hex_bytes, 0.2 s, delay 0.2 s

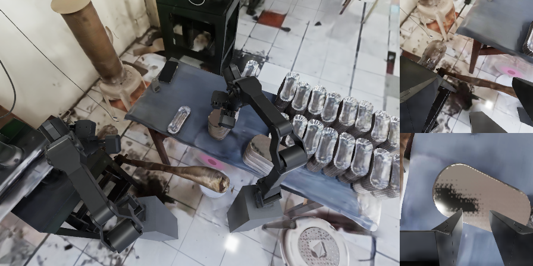R 92 736 515, -20 94 28, 25 -23 94, 30. L -374 672 346, -1 78 62, 100 0 1, 84. Camera 915, -2 87 48, 100 2 0

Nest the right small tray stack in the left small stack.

98585C8E58C48294B9A7680080080080080080002E
